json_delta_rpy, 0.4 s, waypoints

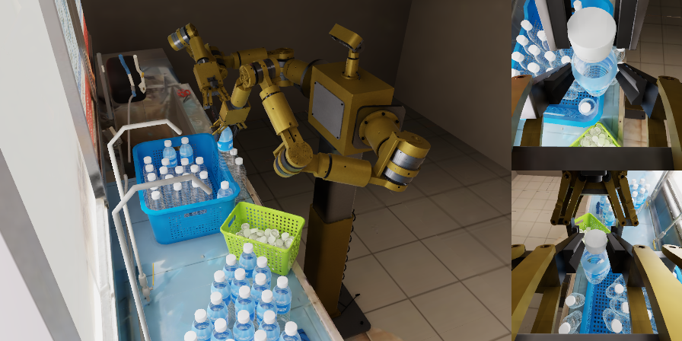R 447 -13 448, -7 76 -64, 100 9 0, 30. L 445 -5 383, 4 -57 -82, -100 -8 0, 57. Camera 782 1238 1110, -28 -77 -56, -94 34 0

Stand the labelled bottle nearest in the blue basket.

{"right": {"position": {"x": 0.3, "y": 0.9, "z": -1.1}, "grip": 0.15}, "left": {"position": {"x": 0.1, "y": -0.3, "z": 1.4}, "rotation": {"roll": 0.0, "pitch": 0.2, "yaw": 0.6}, "grip": 0.84}}
